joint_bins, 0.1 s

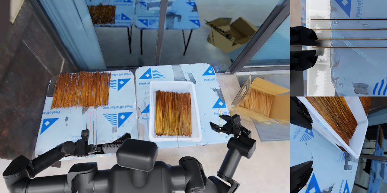R joints 14 -34 -49 -103 -1 34 79, 377 -544 181, 70 40 -59, 49 -87 1, 82. L joints -34 96 -73 -127 120 28 34, 216 339 20, 10 -12 -99, 9 -99 13, 12. Camera -2 -14 1288, 47 -3 -88, -5 -100 1

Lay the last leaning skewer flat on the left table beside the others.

128 128 128 128 128 128 128 255 126 128 130 120 134 128 134 41
